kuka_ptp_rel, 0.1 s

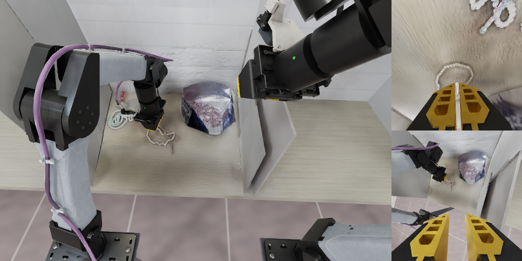R joints 42 75 103 -83 1 30, 210 -77 343, 44 36 -82, 26 -93 -27, 23. L joints -14 117 85 -58 0 -90, 366 165 36, 0 0 -100, 97 -25 0, 3. Camera -70 17 583, 61 1 -79, 3 -100 2

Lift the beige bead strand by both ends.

R: PTP_REL {A1 1.35, A2 0.26, A3 -2.27, A4 2.24, A5 -0.01, A6 0.68}
R: GRIP(22.7)
L: PTP_REL {A1 0.50, A2 0.21, A3 0.52, A4 -0.27, A5 -0.01, A6 2.57}
L: GRIP(0.0)
